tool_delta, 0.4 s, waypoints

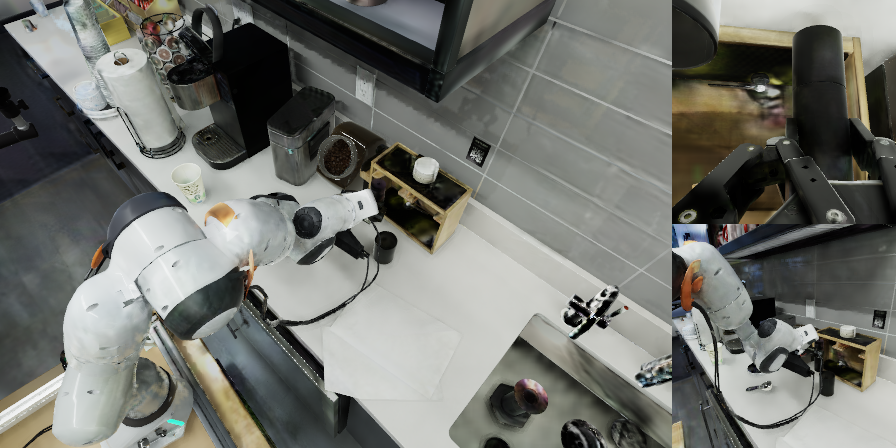R 109 841 680, 50 59 64, -79 1 61, 41. Camera 956, 0 81 58, 100 0 0

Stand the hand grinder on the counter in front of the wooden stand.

R524514475486500491460
